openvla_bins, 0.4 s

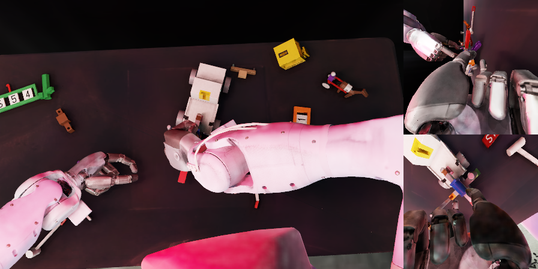R -27 20 852, 13 -30 94, 97 24 -6, 35, tips -54 -66 200, -49 -110 200, -28 -75 101, -8 -76 93, 11 -84 84. L -167 97 877, 93 20 31, -20 -44 88, 20, tips -46 80 194, -44 108 192, -28 79 97, -7 80 91, 12 87 82. Camera 946, 0 -20 -98

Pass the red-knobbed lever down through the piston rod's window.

128 128 128 128 128 128 101 128 128 128 128 128 128 128 128 128 128 128 128 128 128 128 111 134 127 157 116 167 59 128 128 128 128 128 128 128 128 128 128 128 128 128 128 128
